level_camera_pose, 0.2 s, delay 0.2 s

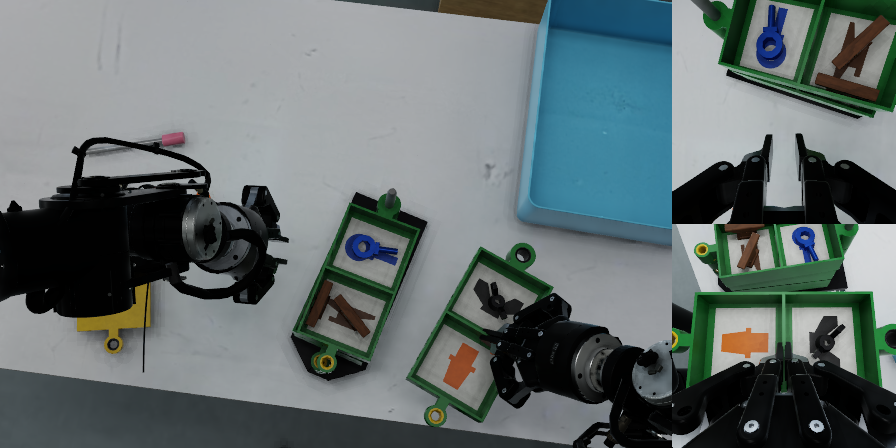R 180 871 92, -43 87 25, 51 1 86, 4. L -72 898 203, 30 95 13, -9 16 -98, 23. Camera 1019, 0 97 25, 100 0 0
R545718273457587525551501586004 L482725301530595513491516402023

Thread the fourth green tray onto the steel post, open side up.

R533713277456587524548500588000 L476726304524595517479523405030
